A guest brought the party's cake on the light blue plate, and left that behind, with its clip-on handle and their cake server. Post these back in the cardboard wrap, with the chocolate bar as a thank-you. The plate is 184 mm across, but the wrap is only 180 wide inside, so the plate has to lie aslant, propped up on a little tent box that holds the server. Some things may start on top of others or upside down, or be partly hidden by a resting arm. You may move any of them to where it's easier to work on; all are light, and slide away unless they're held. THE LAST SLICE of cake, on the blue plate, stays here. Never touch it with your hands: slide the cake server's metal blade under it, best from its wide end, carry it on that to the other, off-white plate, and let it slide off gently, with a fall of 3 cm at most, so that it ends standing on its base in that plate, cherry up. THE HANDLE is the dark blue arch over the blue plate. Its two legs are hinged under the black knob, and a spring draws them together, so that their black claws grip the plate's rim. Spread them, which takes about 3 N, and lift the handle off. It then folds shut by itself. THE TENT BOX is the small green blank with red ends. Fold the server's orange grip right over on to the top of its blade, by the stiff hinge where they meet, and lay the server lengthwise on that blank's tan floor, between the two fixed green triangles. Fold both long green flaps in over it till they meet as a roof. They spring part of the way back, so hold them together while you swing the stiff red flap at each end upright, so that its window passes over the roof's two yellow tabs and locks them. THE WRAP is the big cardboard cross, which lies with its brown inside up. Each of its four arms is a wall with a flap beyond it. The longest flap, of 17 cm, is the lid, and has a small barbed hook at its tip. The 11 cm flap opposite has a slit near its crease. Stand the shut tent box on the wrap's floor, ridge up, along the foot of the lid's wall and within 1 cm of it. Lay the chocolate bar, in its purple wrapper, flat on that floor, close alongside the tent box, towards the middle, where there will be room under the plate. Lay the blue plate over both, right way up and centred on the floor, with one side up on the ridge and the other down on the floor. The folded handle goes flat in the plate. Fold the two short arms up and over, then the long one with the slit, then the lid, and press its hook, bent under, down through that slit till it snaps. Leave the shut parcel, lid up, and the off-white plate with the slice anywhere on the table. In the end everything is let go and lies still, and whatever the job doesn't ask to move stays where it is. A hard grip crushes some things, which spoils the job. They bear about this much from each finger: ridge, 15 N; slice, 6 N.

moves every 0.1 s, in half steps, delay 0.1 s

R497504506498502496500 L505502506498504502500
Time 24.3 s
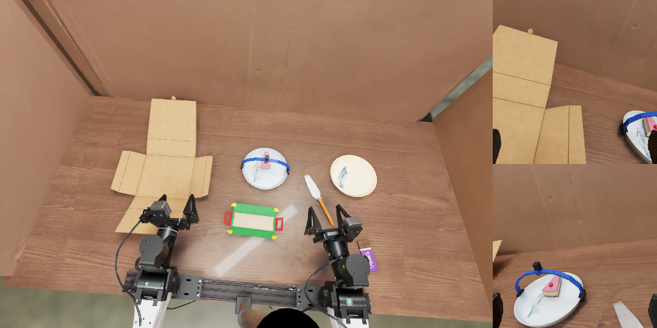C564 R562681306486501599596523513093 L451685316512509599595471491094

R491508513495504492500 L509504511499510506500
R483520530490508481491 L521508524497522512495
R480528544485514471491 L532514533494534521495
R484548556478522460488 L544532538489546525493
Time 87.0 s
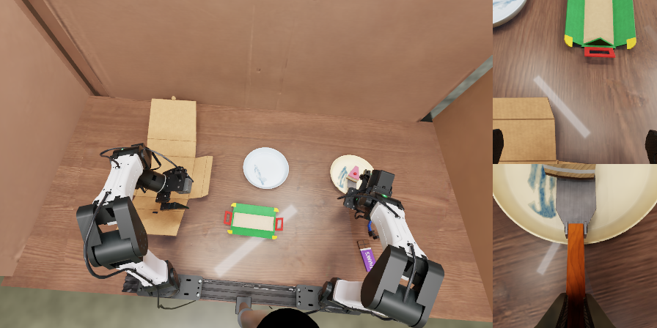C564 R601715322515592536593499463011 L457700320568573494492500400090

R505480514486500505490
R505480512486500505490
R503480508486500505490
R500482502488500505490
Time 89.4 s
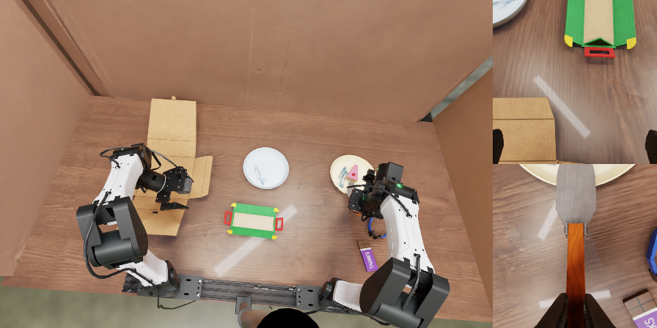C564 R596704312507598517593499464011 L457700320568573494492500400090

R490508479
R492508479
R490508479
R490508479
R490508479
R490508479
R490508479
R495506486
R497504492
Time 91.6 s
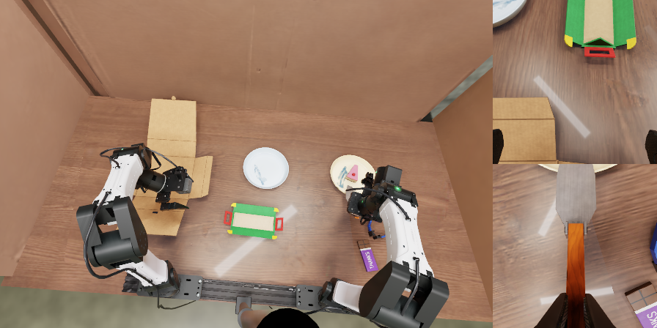C564 R595705309506599516593500464011 L457700320568573494492500400090

R496456496
R496434500
R487432513508486497490
R478440520512474495490
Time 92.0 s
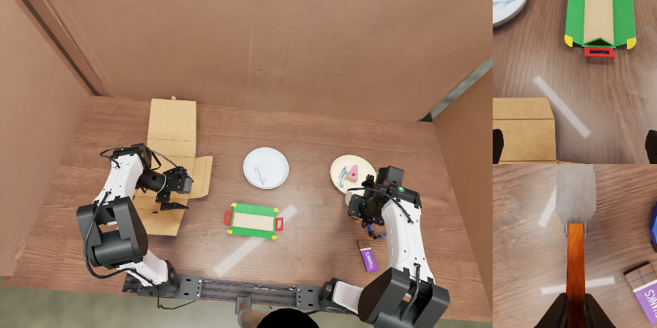C564 R593700305505599512593500464011 L457700320568573494492500400090

R458462520508458497490
R448474519506450497490
R444478520506446499490
R442480518506444499490
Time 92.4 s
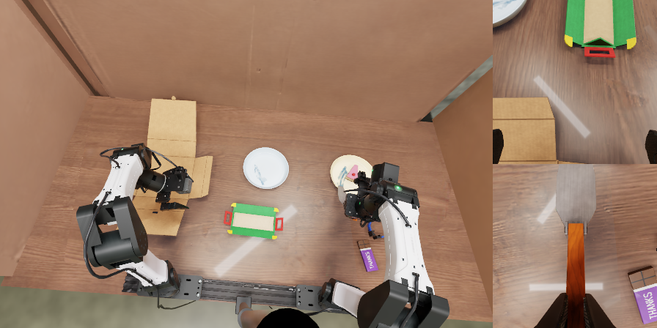C564 R587696306503599514598500483011 L457700320568573494492500400090

R439482514506444499490
R437484513506444499490
R436486507506444499490
R436488505504444500490
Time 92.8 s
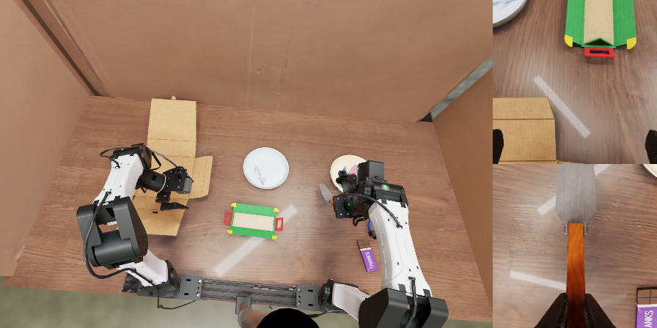C564 R577695307498599515599500511011 L457700320568573494492500400090

R434492501502442500490
R434496499502442500490
R434494499502444500490
R434496499502444500490
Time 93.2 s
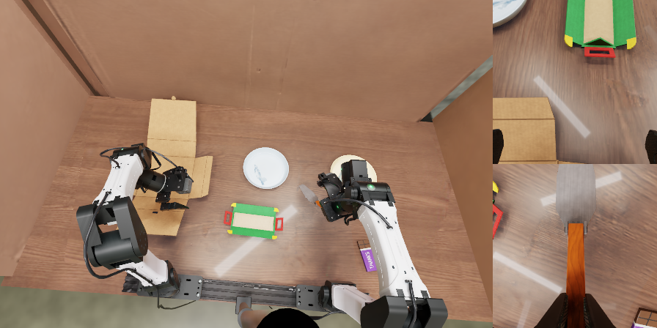C564 R567694306494599515592500540011 L457700320568573494492500400090

R433496497500444500490
R434496499500444502490
R434494501500444502490
R432494503500444502490
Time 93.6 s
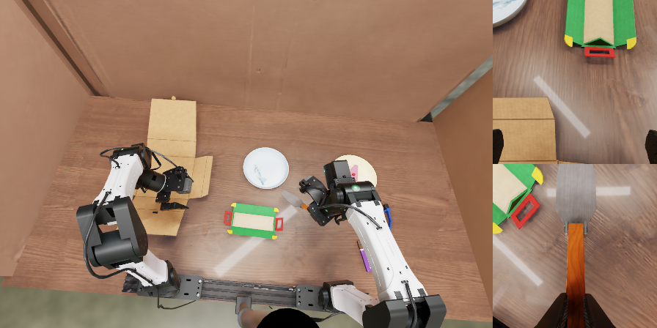C564 R557694305490599512577500564011 L457700320568573494492500400090

R430494507500444500490
R431494509502444502490
R431494509502444502490
R430494507502444502490
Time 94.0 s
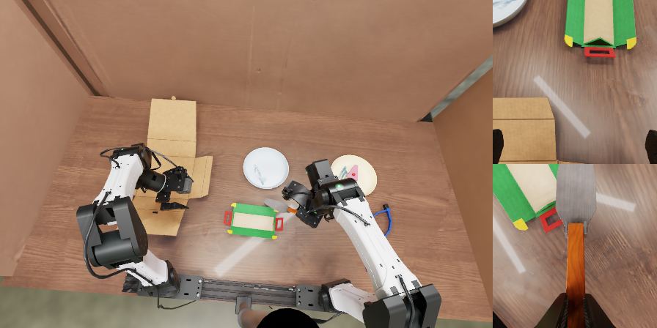C564 R547694303487599509555500584011 L457700320568573494492500400090

R430494507500444502490
R432496507500446502490
R451498509500460502490
R461506508500470502490
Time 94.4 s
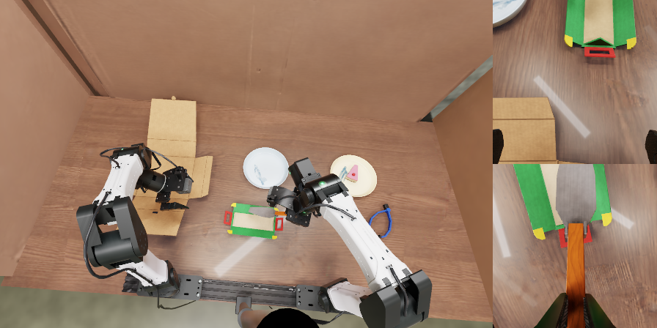C564 R538694303485599504530500595011 L457700320568573494492500400090

R465512510500476502490
R463514510500478502490
R469510511500484502490
R477512510500490502490
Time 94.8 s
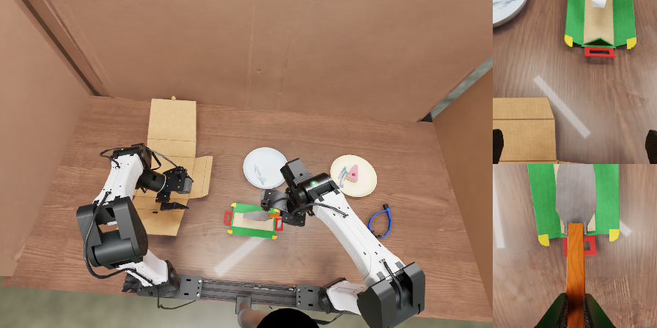C564 R534696303485599502519501598011 L457700320568573494492500400090

R481516510500492502490
R481520508500492502490
R482526502496492500490
R486526499494494501490
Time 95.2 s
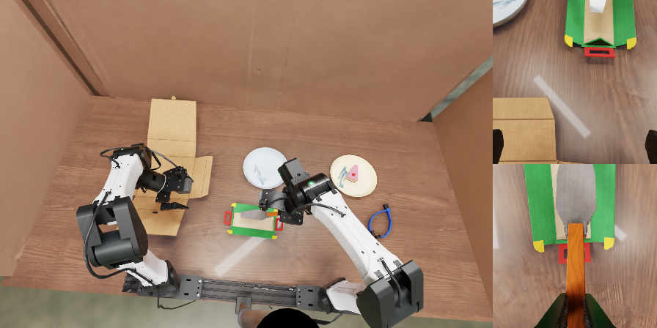C564 R533696304483599505516498599011 L457700320568573494492500400090

R488526499494494499490
R488526499496494500490
R488524497496494500490
R490520497494496499490
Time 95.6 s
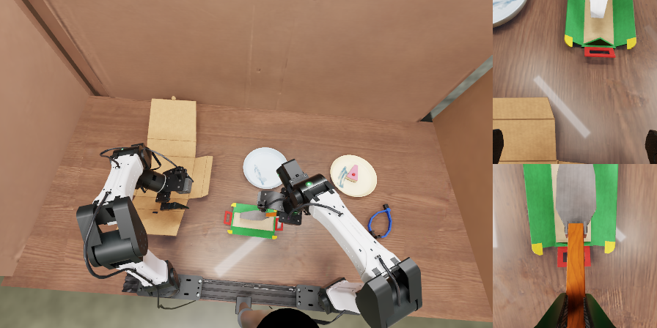C564 R532698304483598504514498599011 L457700320568573494492500400091

R490516497494496499490
R490514499
R490512499
R490512501
R490512501
R490512501
R490512501
R490512501
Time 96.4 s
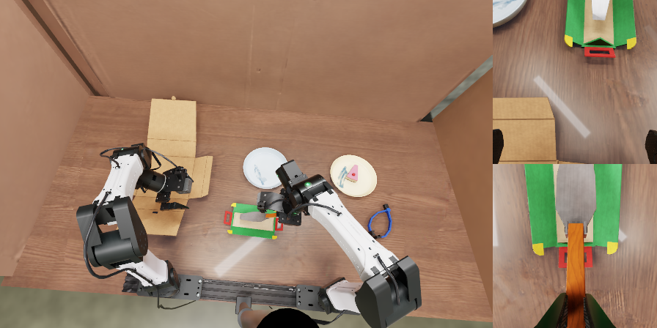C564 R532699304484599503513499599011 L457700320568573494492500400091

R492508501
R492504501
R492504501
R492504501
R492504501
R492504503
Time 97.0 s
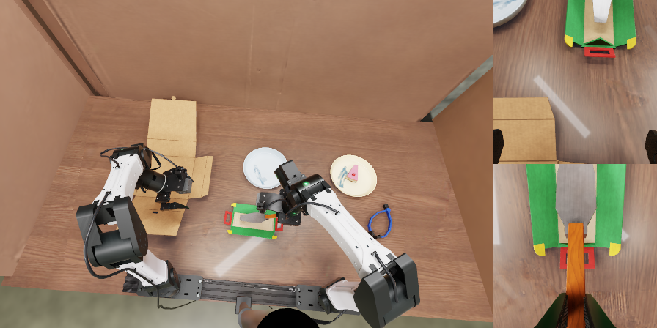C564 R531700303484599502513500599011 L457700320568573494492500400091

R494500503
R496498504
R496496504
R496496504
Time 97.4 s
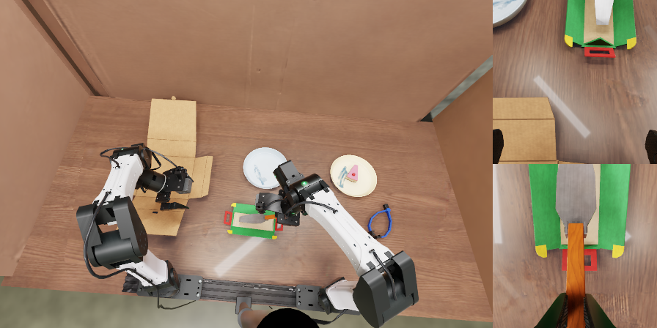C564 R531701303484599501512501599011 L457700320568573494492500400091

R496496504
R496496504
R496496504
R498496504
R498496504
R498502504
R498506504
R498518504
R500532500
R503542494495500494490
R507548485493502487490
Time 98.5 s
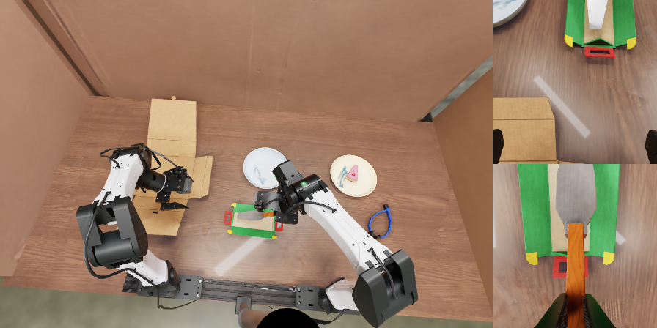C564 R530703305483598504512498599011 L457700320568573494492500400091

R507538487493502473490
R511530491494504458490
R514524499495506448490
R513518509500508444490
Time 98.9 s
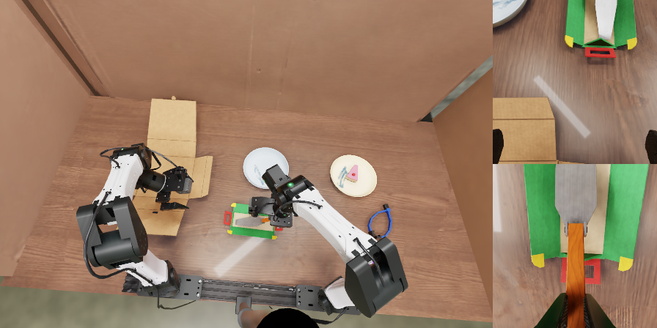C564 R528708303494600497509503600011 L457700320568573494492500400091

R514518515504508443490
R514518517506508443490
R512520517506508443490
R510520519506506445490
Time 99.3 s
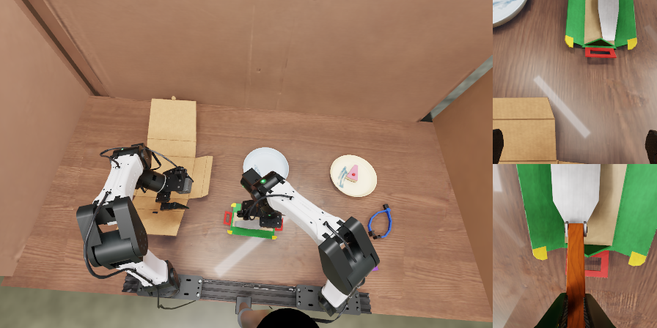C564 R527712302521598492509506599011 L457700320568573494492500400091

R512514519510506459490
R512510521512506465490
R510504519511506467490
R506506519508504465490
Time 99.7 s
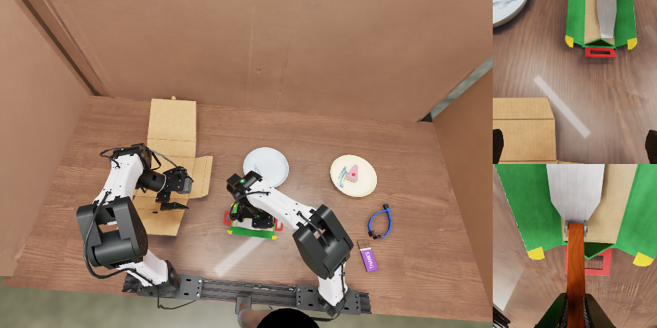C564 R526715302540591491510506599011 L457700320568573494492500400091

R508506517509504473490
R508506517509502473490
R506506517509502471490
R506508516507502473490
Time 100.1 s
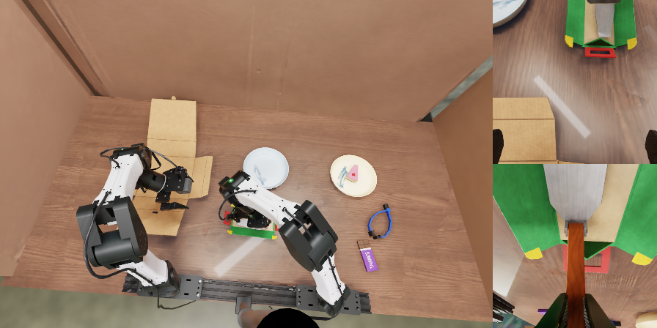C564 R525716302550586490511505599011 L457700320568573494492500400091

R508510515510502477490
R512508515509502485490
R514508515509502487490
R514508515507500489490
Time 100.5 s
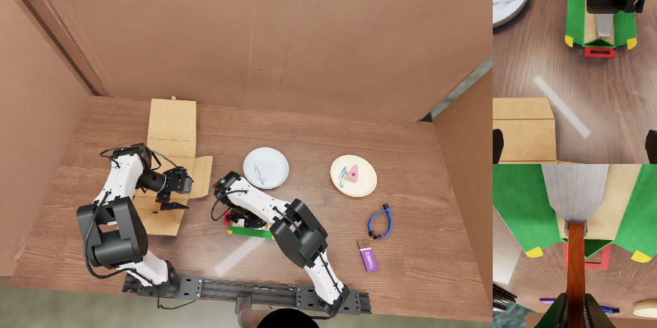C564 R524716302556582490512504599011 L457700320568573494492500400091

R514508515507500489490
R514508515507500489490
R514508515507500489490
R514508515507500489490
R514508515507500491490
R514508515507500491490
R513508513507500491490
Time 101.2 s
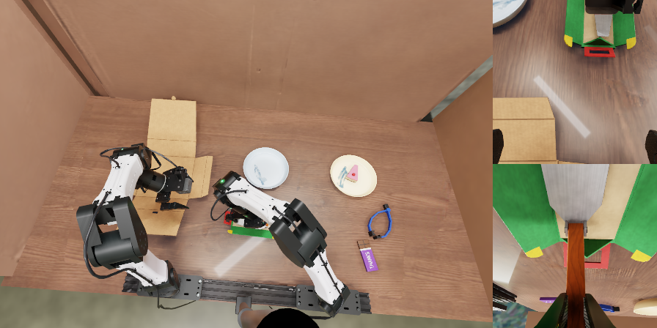C564 R524716303557582490512503599011 L457700320568573494492500400091

R511508511505500491490
R511508511505500493490
R511508511505500493490
R511508509505500493490
R511506509503500494505
R511506507503500494500
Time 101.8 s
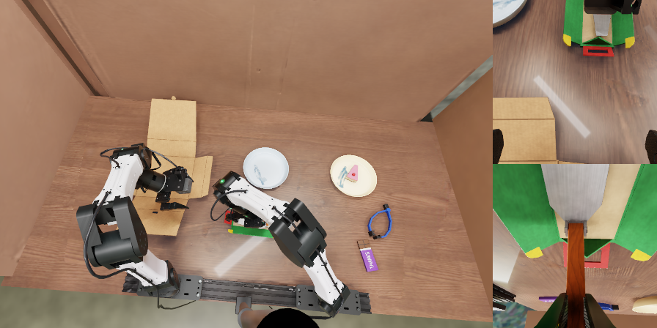C564 R524716303558581491512502599011 L457700320568573494492500400091

R507506505503500494514
R504504504503500494508
R500500502504500500516
R498494500507500507510
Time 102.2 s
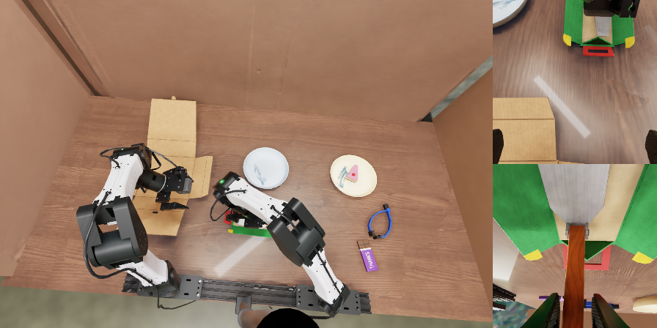C564 R525717303559580491512503599023 L457700320568573494492500400091

R498492500508500523511
R504488496508500535505
R507474493504500544507
R507470493503498548505
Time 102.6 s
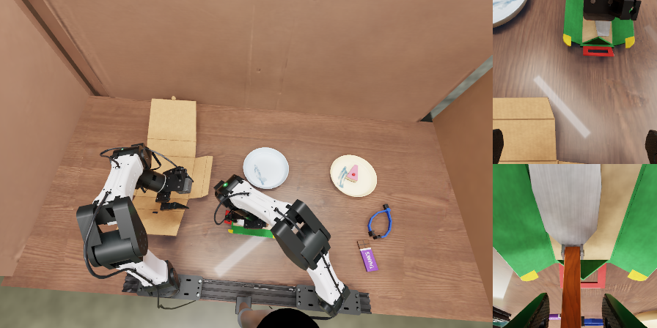C564 R523720304549587496512498599036 L457700320568573494492500400091

R511476493501498548507
R511482487499496548505
R507482485499496550507
R505482485499496552505
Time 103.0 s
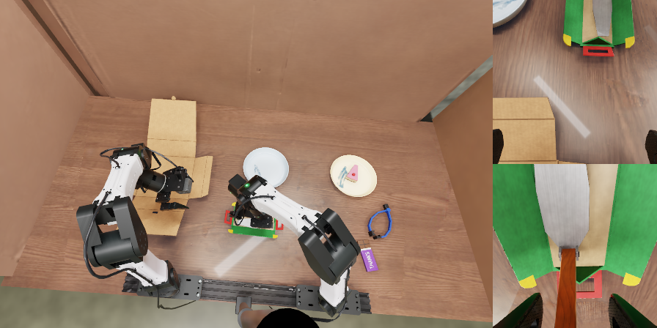C564 R523718304525597499513497599044 L457700320568573494492500400091

R503482486499494552500
R501486486499494552500
R498488484499494552500
R498488482499494552500
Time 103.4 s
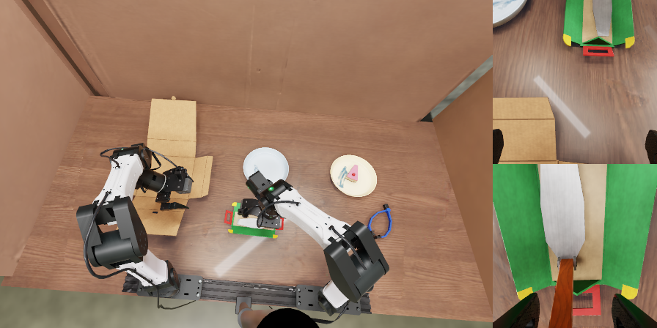C564 R523717305498600503514498599047 L457700320568573494492500400091

R498488482502492554500
R496486482502492554500
R496486480502492554500
R494486481502492556500
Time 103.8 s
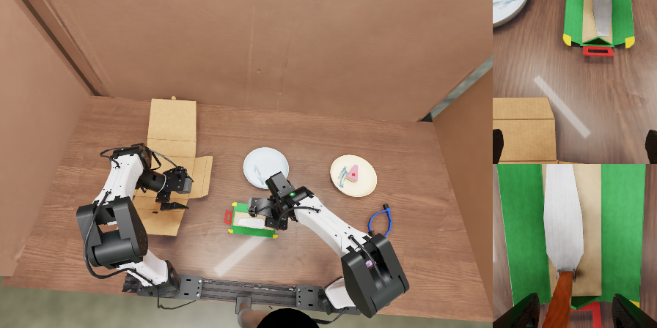C564 R524718305473596506514498599047 L457700320568573494492500400091

R492486481504492556500
R492484481504492556500
R490482479504492556500
R490480479504492558500
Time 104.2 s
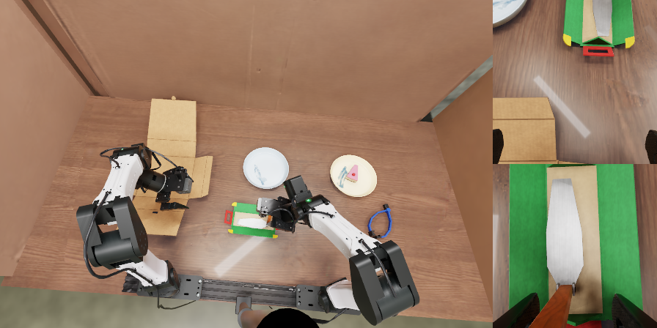C564 R524719305449586508515499599047 L457700320568573494492500400091

R490480479506492558496
R492478479506492556500
R492480479503492550500
R492482479501492544500
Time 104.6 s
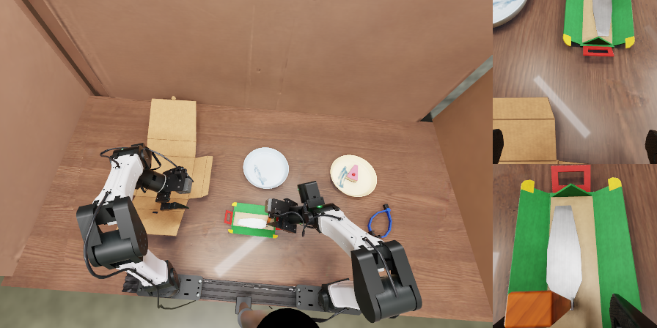C564 R524718306429569512515498599044 L457700320568573494492500400091

R492488477499492534500
R496490476499494526500
R496492480498496518500
R500494484497498512500
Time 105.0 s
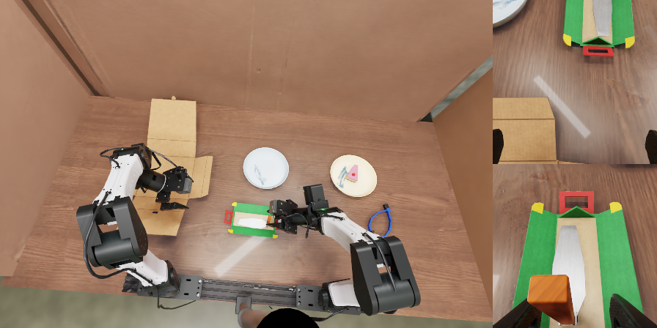C564 R522717305419558511513499599044 L457700320568573494492500400091

R501496486497498508500
R503498488499500506500
R503498488499500506500
R503498488497500506500
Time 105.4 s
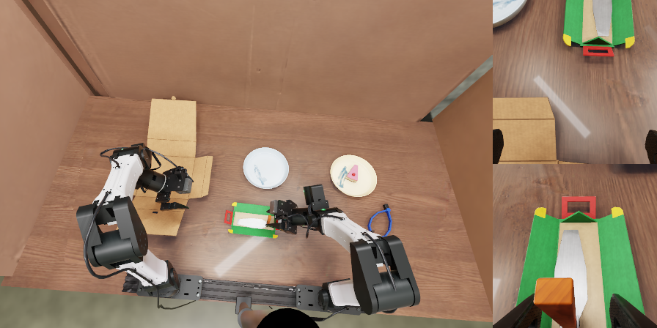C564 R522716305418556510512499599044 L457700320568573494492500400091

R503498488497500506500
R503498488
R505498487
R505498487
R505500487
R503500488
R503500488
R503500488
R503500488
R503498488
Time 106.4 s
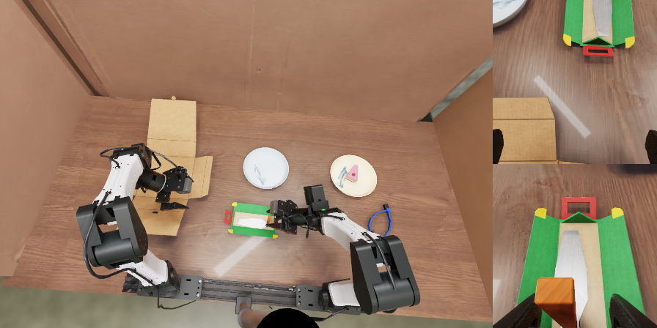C564 R522716304418556510512499599044 L457700320568573494492500400091

R503498492
R503498494
R503498494
R503498492
R503498492
R503498492
R503498492
R503498492
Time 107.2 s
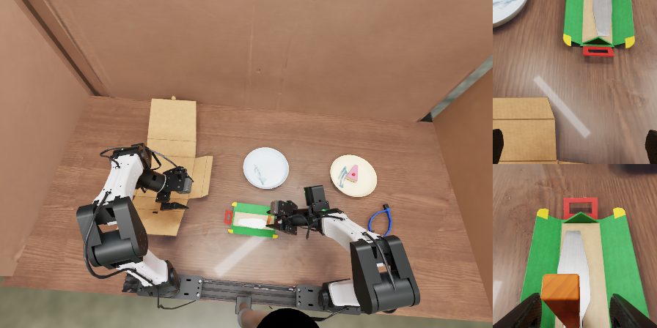C564 R522716304417555510512500599044 L457700320568573494492500400091

R501498494
R500496498
R500496500
R500496500
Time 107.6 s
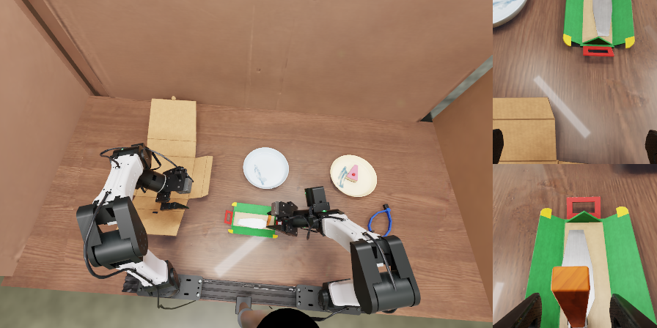C564 R522716303417555509512501599044 L457700320568573494492500400091

hold
R500496500502500500490
R500496500502500500490
R500496500502500500494
hold
